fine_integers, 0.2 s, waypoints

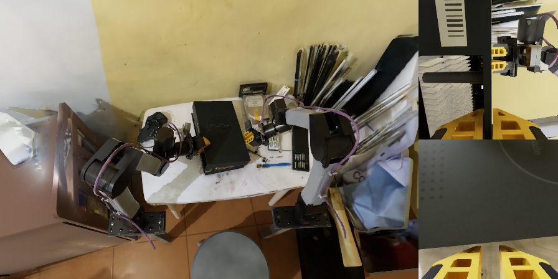R 311 -130 63, -8 83 -56, 100 8 -2, 10. L 276 37 116, 30 -93 -23, 4 -22 97, 3. Camera -141 40 915, 48 -1 -88, -4 -100 0
31128,-13009,6333,-15604,-16686,-8066,1014,27598,3716,11605,17866,2535,2381,255

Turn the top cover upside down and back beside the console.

30965,-12235,9809,-15423,-16710,-8130,1038,28264,3233,14828,17890,2692,2863,0
